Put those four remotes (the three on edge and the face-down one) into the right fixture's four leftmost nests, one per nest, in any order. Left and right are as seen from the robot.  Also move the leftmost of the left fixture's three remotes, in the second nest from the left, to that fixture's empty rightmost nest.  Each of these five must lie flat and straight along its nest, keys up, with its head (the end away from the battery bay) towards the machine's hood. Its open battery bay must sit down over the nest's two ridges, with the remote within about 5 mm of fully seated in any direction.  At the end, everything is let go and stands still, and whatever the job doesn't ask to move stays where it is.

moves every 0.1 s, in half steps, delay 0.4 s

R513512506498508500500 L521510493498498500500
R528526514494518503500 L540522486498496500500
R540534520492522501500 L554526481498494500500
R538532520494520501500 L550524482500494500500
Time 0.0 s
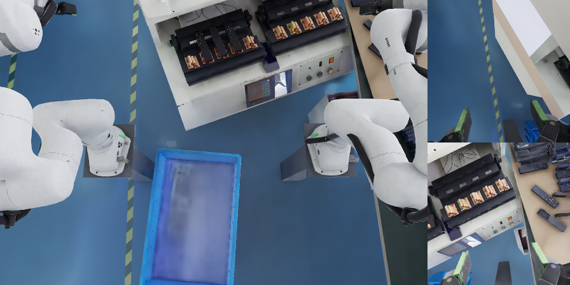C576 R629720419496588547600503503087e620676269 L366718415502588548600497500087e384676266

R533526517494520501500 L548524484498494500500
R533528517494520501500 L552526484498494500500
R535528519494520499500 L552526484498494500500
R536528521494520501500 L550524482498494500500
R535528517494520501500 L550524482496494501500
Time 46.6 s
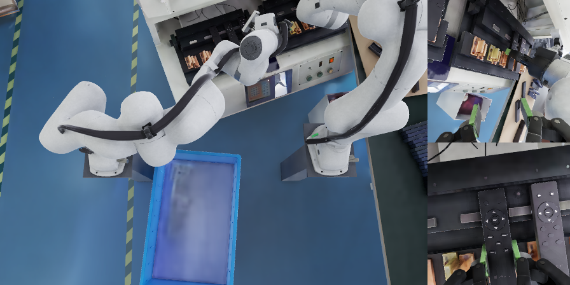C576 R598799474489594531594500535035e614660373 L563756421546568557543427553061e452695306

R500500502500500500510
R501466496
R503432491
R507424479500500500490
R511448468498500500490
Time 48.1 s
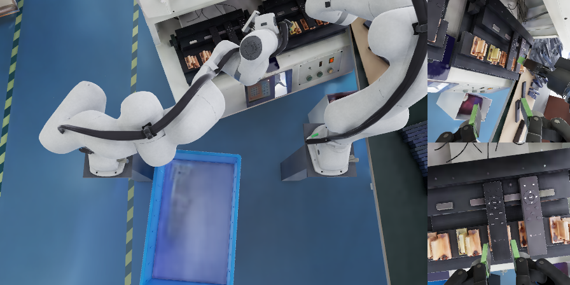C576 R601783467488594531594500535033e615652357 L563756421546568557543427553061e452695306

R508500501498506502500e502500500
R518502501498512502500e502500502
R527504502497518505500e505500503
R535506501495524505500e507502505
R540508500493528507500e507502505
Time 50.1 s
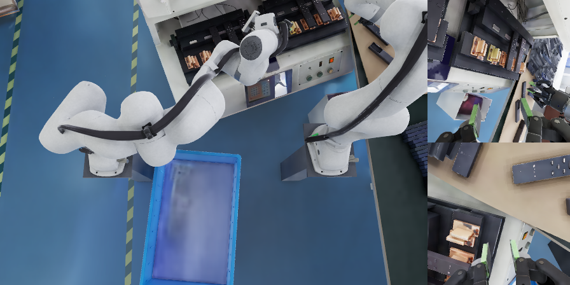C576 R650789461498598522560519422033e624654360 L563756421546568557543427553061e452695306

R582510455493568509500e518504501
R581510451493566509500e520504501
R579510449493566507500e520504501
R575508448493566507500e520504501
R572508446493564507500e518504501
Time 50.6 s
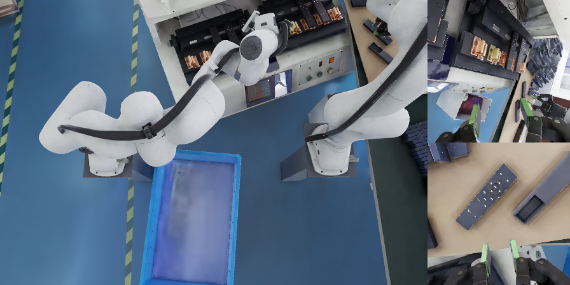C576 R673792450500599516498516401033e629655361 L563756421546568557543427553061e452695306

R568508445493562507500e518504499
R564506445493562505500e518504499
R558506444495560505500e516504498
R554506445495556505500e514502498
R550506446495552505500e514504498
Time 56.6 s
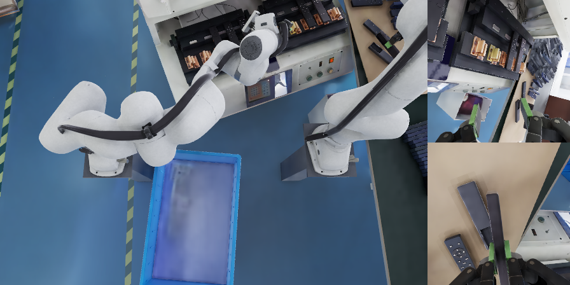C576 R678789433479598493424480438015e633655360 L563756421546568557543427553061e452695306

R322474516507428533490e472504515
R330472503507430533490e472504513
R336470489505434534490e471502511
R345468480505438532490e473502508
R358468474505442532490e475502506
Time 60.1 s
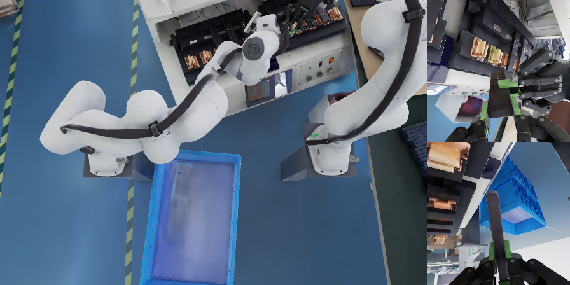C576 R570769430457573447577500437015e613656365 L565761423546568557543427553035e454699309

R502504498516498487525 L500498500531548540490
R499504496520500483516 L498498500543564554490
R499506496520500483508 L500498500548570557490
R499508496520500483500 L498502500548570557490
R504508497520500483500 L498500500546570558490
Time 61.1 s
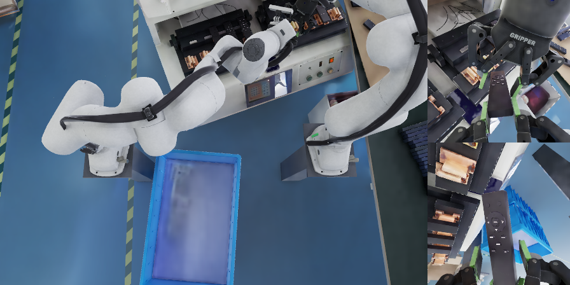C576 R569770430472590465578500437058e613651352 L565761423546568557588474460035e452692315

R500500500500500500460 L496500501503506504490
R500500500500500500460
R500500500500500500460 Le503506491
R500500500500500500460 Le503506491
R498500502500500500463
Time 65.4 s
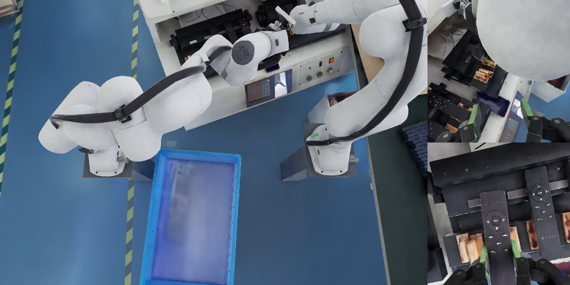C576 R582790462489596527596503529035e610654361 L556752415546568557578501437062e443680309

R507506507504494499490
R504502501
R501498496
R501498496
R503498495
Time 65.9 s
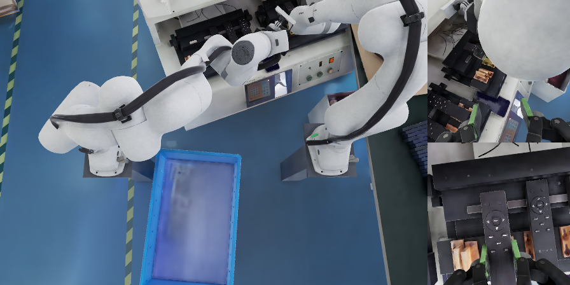C576 R583792465488594532593500536035e611655364 L556752415546568557578501437062e443680309

R503500495
hold
hold
hold
hold
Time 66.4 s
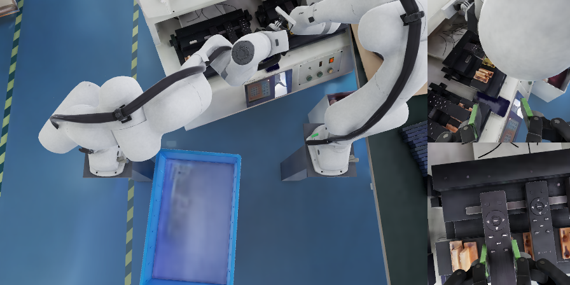C576 R583792465488594532593500536035e611656365 L556752415546568557578501437062e443680309

hold
R497504507
R494510515
R491514522
R492516524
R496512515
R499512506
R500514502
R500516502
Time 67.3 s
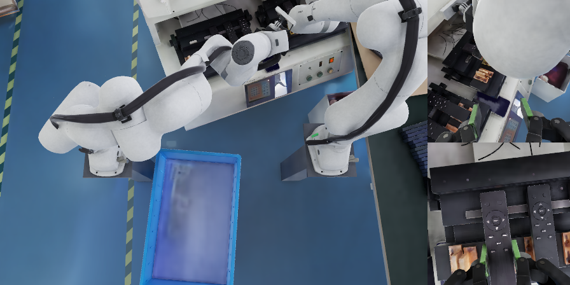C576 R582793467487594531593500537035e610657367 L556752415546568557578501437062e443680309

R498514502
R498512502
R498508502
R501506504
R500504502500502500517
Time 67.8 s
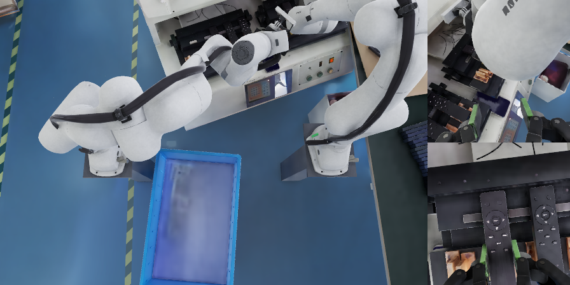C576 R582797468487594531593500536035e610659370 L556752415546568557578501437062e443680309

R500504502500502500517
R500502502500502500517
R501500504502500500510
R500464498
R503432491
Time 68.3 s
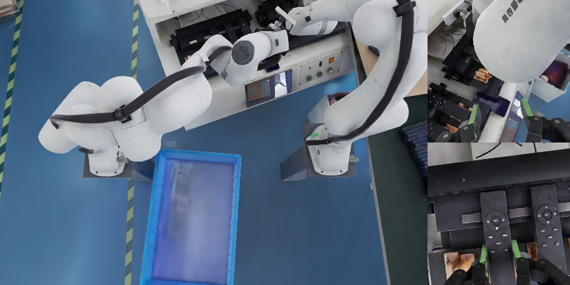C576 R582798468488594531593500536041e610659370 L556752415546568557578501437062e443680309

R508426476
R511448468
R513474468498502498505
R513472470498502500505
R509478480
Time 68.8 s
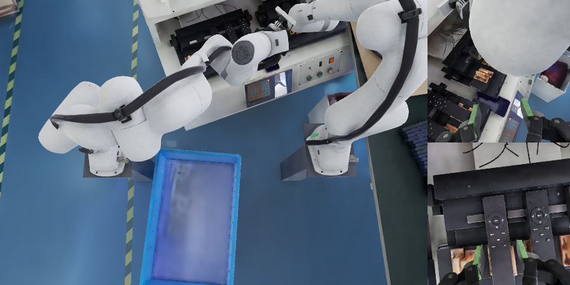C576 R582789468487594533593500536051e610656365 L556752415546568557578501437062e443680309

R503494491
R498506500
hold
hold
hold
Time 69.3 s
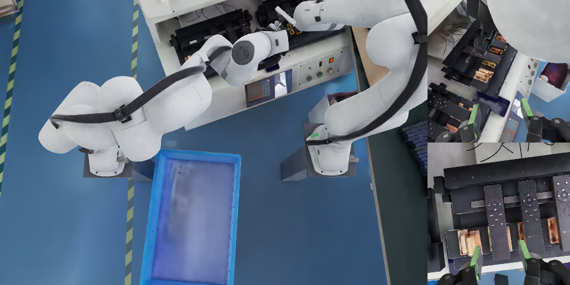C576 R585781461488594532594500535056e612651353 L556752415546568557578501437062e443680309

hold
R504500499e500500498
R512502500498506500500e502500500
R523504502496516503500e504500501
R535506503495524505500e505502505
R545510505493530507500e507502507
R556512505491536507500e508502511
R560514507491542507500e508504513
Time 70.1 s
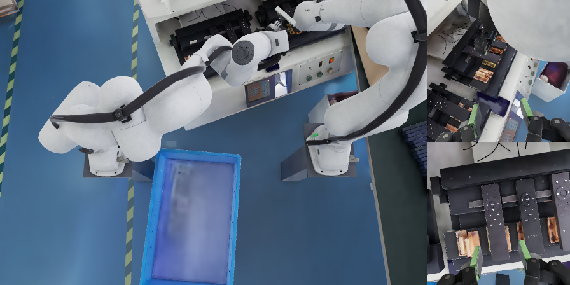C576 R586782462488594532595501532056e613652353 L556752415546568557578501437062e443680309

R568514505489546508500e510504513
R577516502489550510500e510504513
R583516501489556510500e512504512
R587516496489560510500e512504512
R588516492487562510500e514504514
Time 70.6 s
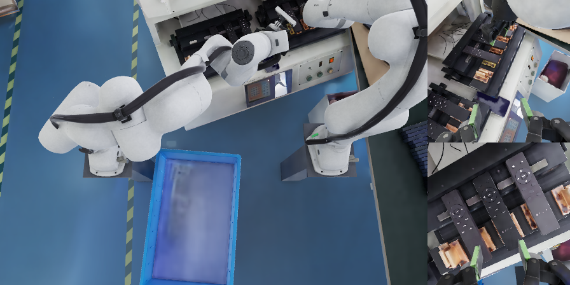C576 R600784463492596528600509498056e615652355 L556752415546568557578501437062e443680309

R593516489487566510500e516504514
R595516487487566510500e516506514
R594518481489566508500e514506514
R596516477489568508500e516504512
R595514473489570508500e516504510
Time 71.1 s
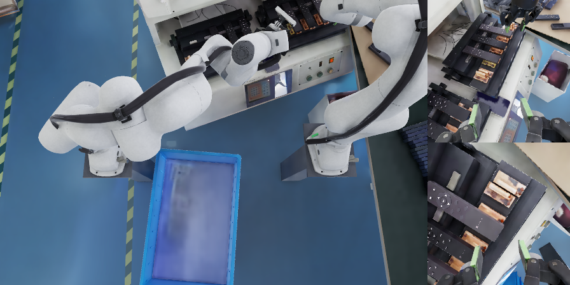C576 R623788461496598522581516443056e618653358 L556752415546568557578501437062e443680309

R593512471489568508500e516504510
R590512468491566506500e516504510
R583512465491564506500e515504508
R579512461490562504500e515504508
R575508462490558504500e515504508
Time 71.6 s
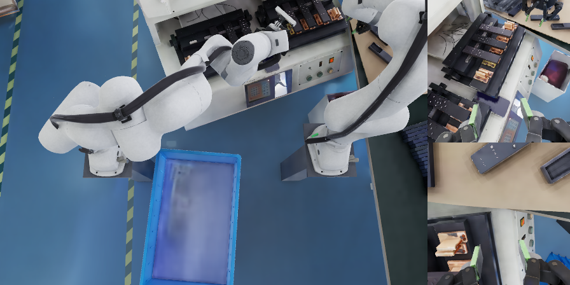C576 R648792455499599513528513405056e623654360 L556752415546568557578501437062e443680309

R569508463492554503500e513504506
R563506464494550503500e513504504
R554506467494546501500e511504504
R546506470494540501500e509504505
R538504474494532501500e509504505
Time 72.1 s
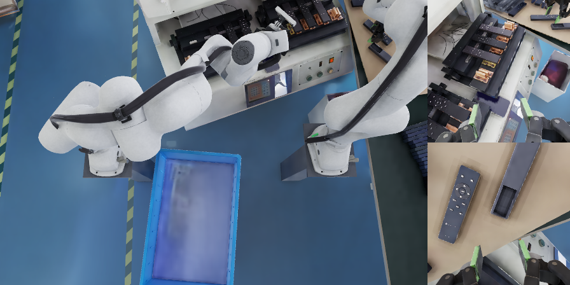C576 R670795445500600506469505405056e627655362 L556752415546568557578501437062e443680309

R533504479496526501500e507502503
R522502484496518501500e504502501
R513502492498510500500e503502504
R506500497e500500502
hold
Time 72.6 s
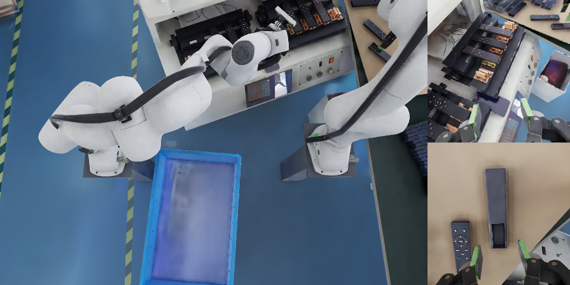C576 R682796436500600501436501424056e630655362 L556752415546568557578501437062e443680309

hold
hold
hold
hold
R505518495 L505506505
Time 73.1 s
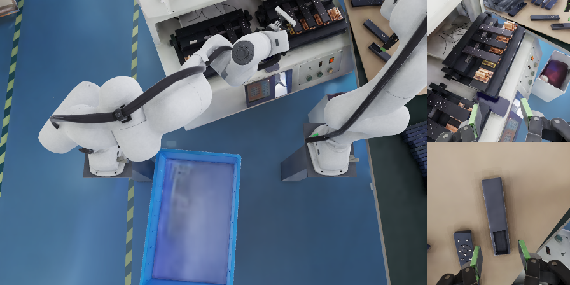C576 R685796435500600500431500428056e630656363 L556752415546568557578501437062e443680309

R510536488 L511510508
R512550488500498500500 L516512514
R509548493 L518512513
R504544501 L516512514
R503544504 L516512512
R501532504502498500491 L516512514
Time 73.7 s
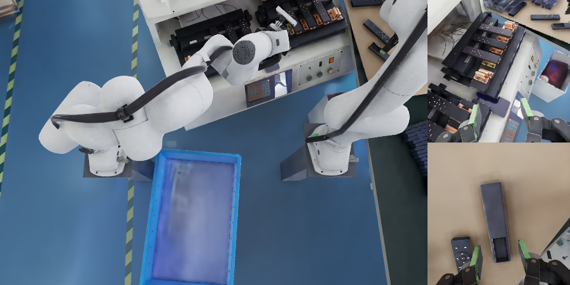C576 R686801433500600499431499428056e631657365 L557753416546568557578501437062e444681310

R501516504502498500491 L518510511
R502502502500500500460 L511506508
R500502500500500500460 L505504503
R500502500500500500460
R500502502500500500464
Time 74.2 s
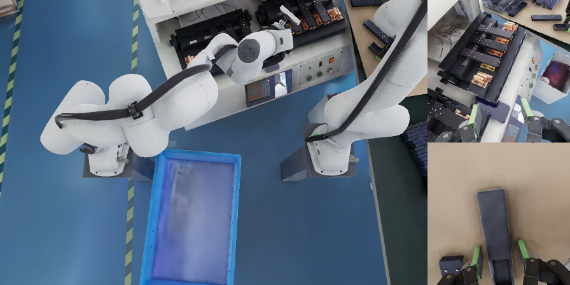C576 R686811432500600500432500427050e633662373 L561756419546568557578501437062e447685313

R500500502500500500465
R500498502500500500465
R500470502
R500448500
R497438496
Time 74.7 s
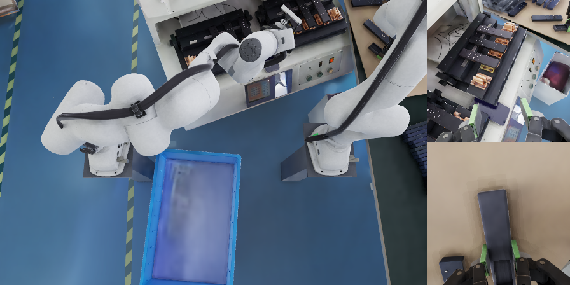C576 R687811432500600500432500427034e633661373 L562757420546568557578501437062e448686314

R497468494
R499482496
R500480500
R502470500
R499474496
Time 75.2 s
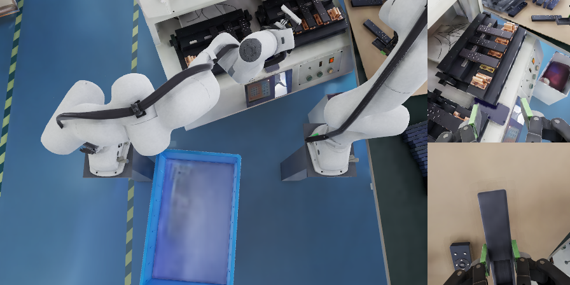C576 R687802432500600500432500427034e632658366 L562757420546568557578501437062e448686314

R499482496
R498486498
R500484498
R500484498
R500484498
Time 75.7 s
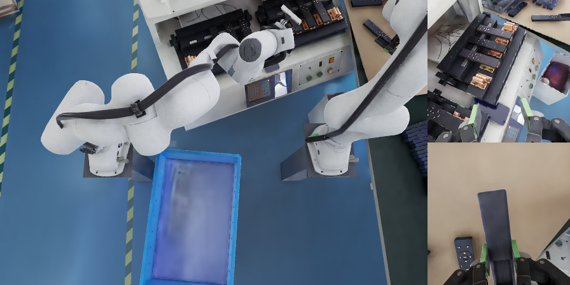C576 R687797432500600500432500427034e631656363 L562757420546568557578501437062e448686314

R498490498
R500496498
hold
hold
R492498503498496500490e498500500
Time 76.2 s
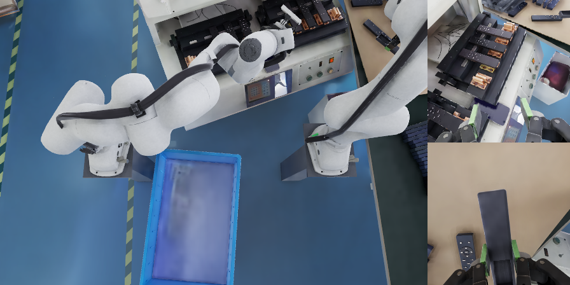C576 R687794432500600500432500427034e631655360 L562757420546568557578501437062e448686314

R466498514497486507490e494500503
R428496530496472513490e489500506
R389494542495458519490e483502509
R357490545492448526490e480502511
R332484541491440532490e476502514
R313476534493432535490e474504514
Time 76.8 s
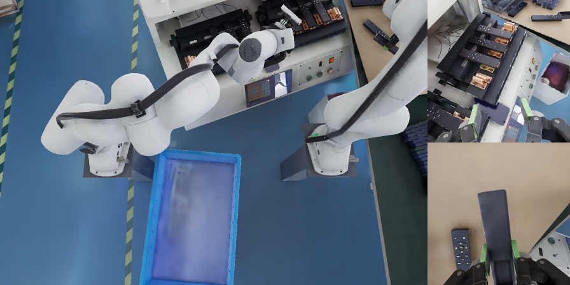C576 R682794434497600498438497422034e630655360 L562757420546568557578501437062e448686314

R297470520494428539490e470504513
R286462503495426543490e469502511
R290452489495426545490e471504511
R299446473495430545490e473504508
R318444460497436545490e473502506
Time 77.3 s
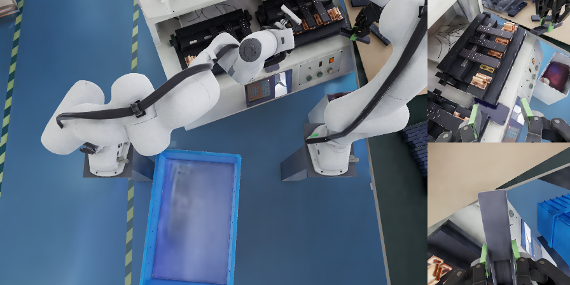C576 R639790443476596483493481402034e623655363 L562757420546568557578501437062e448686314

R343446456496444541490e476502504
R375452455497454535490e482502503
R409462464498466527490e486502502
R450476480499480516490e492500501
R485490494499494506490e498500502
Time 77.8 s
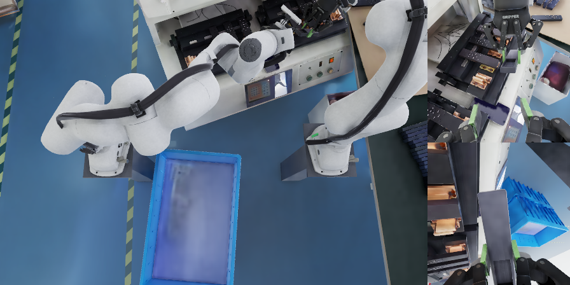C576 R582775435459579455565491425034e615656365 L562757420546568557578501437062e448686314

hold
hold
R496498499
R496498499
hold
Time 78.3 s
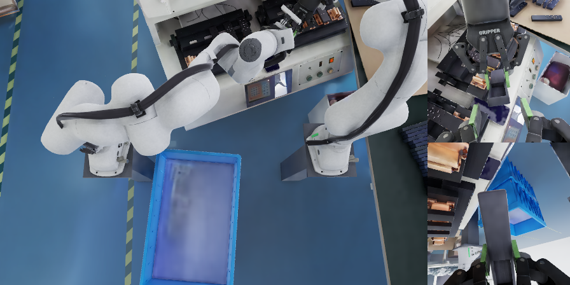C576 R569770429458573447577499437034e613656365 L562757420546568557578501437062e448686314

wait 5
L505504505
L508508511
L510510515
L510510513
L511508508500500500494
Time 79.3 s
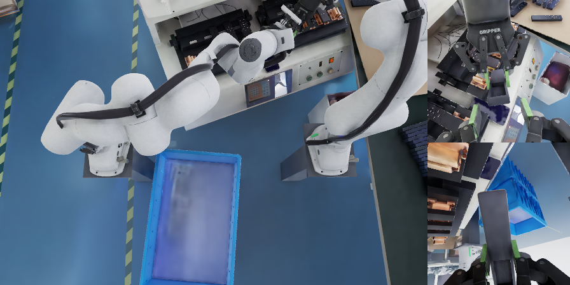C576 R569770429457573447577499437034e613656365 L562757420546568557578500437062e448686314

L511508508500500498494
L509508509
L505506507500500500490
L504502501500500500490
L504500499500500500460
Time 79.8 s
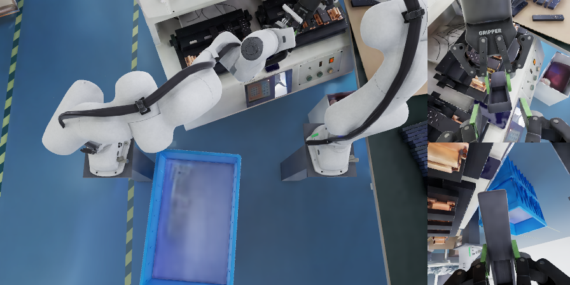C576 R569770429457573447577499437034e613656365 L564759422546568557578500437058e450688316

L502502502500500500460
L502502502500500500460
L502502502500500500464
L502502500500500500464
L500502500500500500464
